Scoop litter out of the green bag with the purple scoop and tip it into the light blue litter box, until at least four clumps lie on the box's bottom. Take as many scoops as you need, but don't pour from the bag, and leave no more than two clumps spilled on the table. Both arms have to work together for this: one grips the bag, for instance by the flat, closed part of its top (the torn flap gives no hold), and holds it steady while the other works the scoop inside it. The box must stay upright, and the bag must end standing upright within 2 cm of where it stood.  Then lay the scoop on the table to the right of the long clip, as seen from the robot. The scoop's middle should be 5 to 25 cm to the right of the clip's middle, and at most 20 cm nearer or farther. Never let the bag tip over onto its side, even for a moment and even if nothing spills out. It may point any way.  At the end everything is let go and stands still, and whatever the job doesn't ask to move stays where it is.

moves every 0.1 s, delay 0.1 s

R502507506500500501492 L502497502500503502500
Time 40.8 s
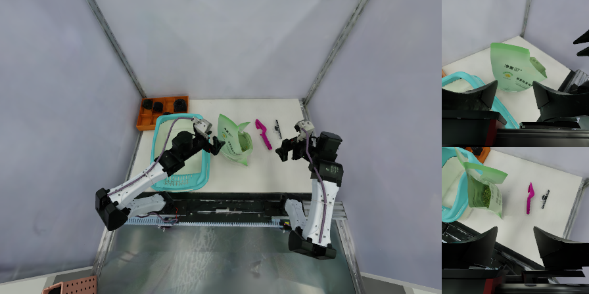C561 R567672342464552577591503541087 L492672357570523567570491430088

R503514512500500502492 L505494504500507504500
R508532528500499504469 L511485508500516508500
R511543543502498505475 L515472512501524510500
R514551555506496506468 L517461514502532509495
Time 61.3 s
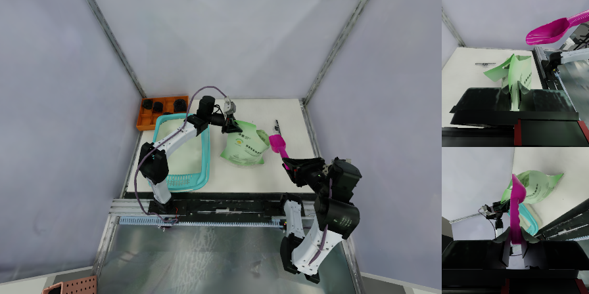C561 R554648313478552583520585452020 L520676369597522488490489401011

L498505499
L498505500
L498505500
L499505500
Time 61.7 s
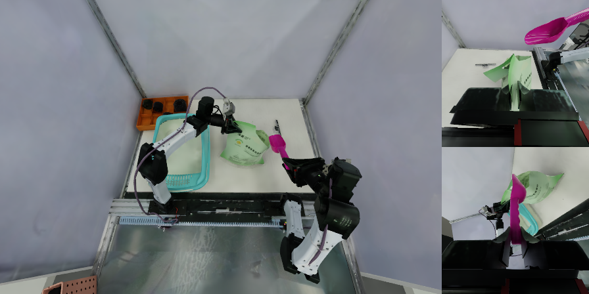C561 R554648313478552583520585452020 L520676369597521488490490401011

L499505500
L499505500
L499505500
L499505500
L499504500
L499504500
L499504499
L499504500
L500504498
L501503496
L503502491498501502490
L504501486498502503490
L507500478497503504490
L509498472496504504490
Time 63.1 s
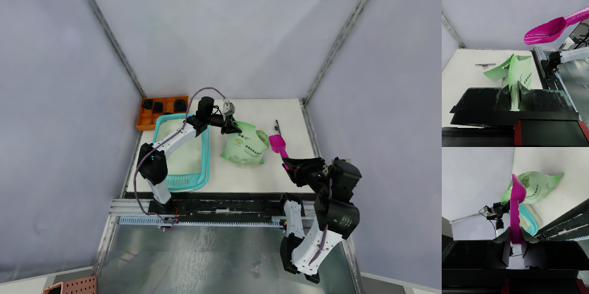C561 R554648313478552583520585452020 L519676368597522488489491401011

L511497473495505505490
L514496473494507506490
L517495479494509507490
L521494483493511507490
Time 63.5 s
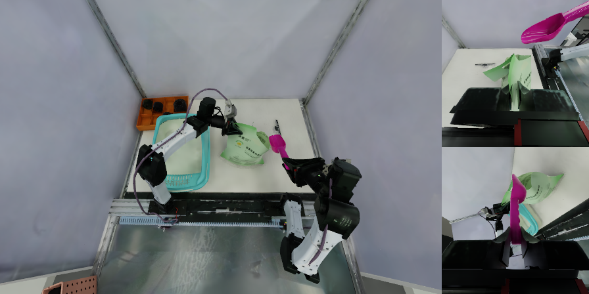C561 R554648313478552583520585452020 L520675366596526488489494401011

L515496489493515503490
L507499491493518499490
L497503490493517495490
L489506490491514492490
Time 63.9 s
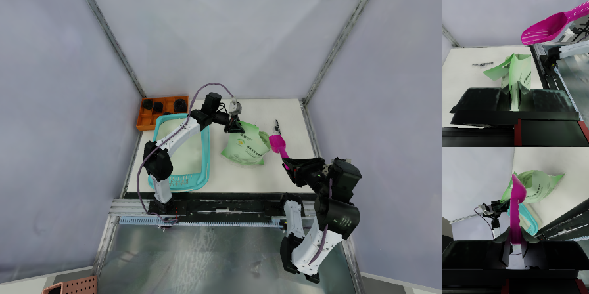C561 R554648313478552583520585452020 L523675368594530481482493402011

L483504490491510491490
L479502493491506491490
L476500496491500494490
L472499502491495496490
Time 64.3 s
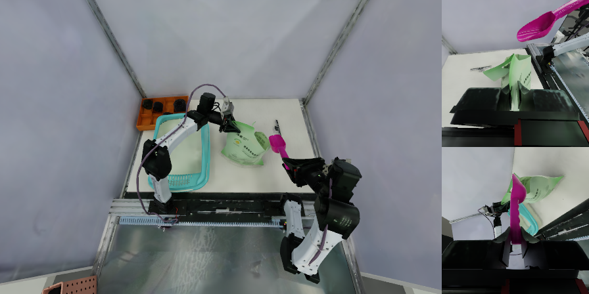C561 R554648313478552583520585452020 L517676368594520474475494403011

L466499508490490497490
L461500513489485498490
L458501513488482499490
L459503512488481499490
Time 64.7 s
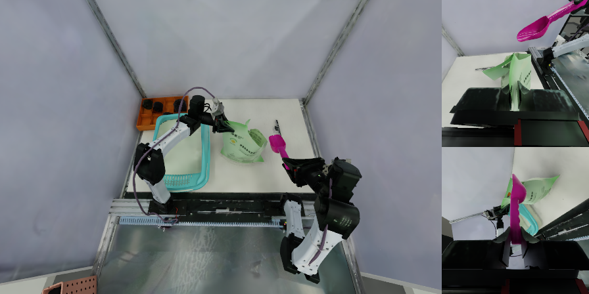C561 R554648313478552583520585452020 L509674369597514480481497402011

L460504510488482499490
L460505508488484498490
L463506505488486498490
L467506502489488498490
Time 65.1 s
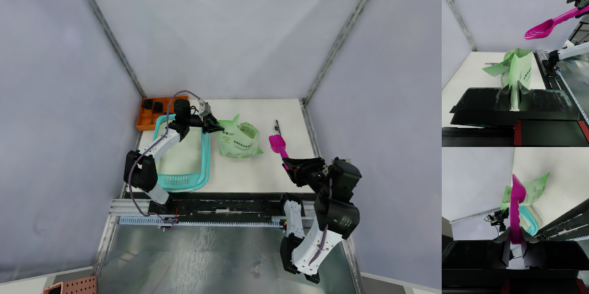C561 R554648313478552583520585452020 L497674371599511495496496400011

L476506500489491499490
L483505499490494499490
L491504499490496499490
L495504499491498500490
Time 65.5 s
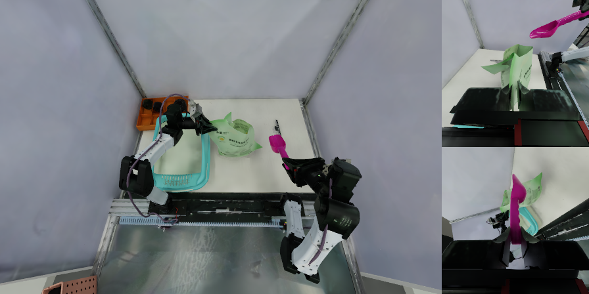C561 R554648313478552583520585452020 L490674372600509504504494400011

L501503499491500500490
L506503499492501501490
L516503500492504502490
L526502501492506503490
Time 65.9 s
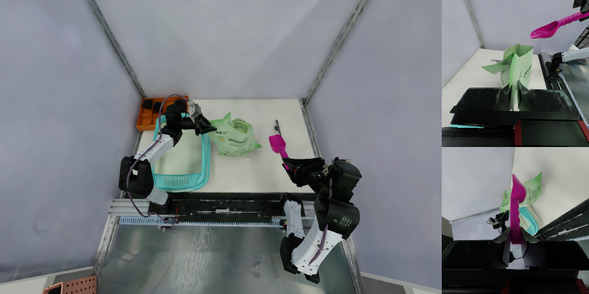C561 R554648313478552583520585452020 L489674372600509504505493400011

L535503500492509504490
L540504498493511504490
L539505494493511505490
L539506493493511505490
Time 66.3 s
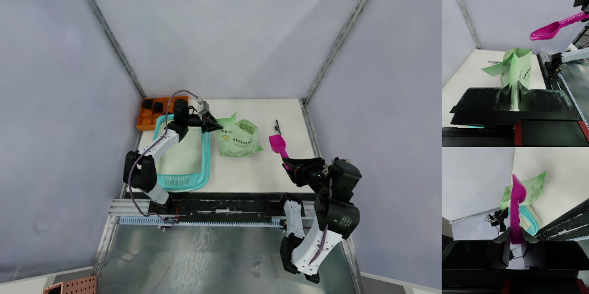C561 R554648313478552583520585452020 L498674373599511498499493400011

L537507490492511506490
L537507489492510506490
L534507488492509506490
L532507488492507505490
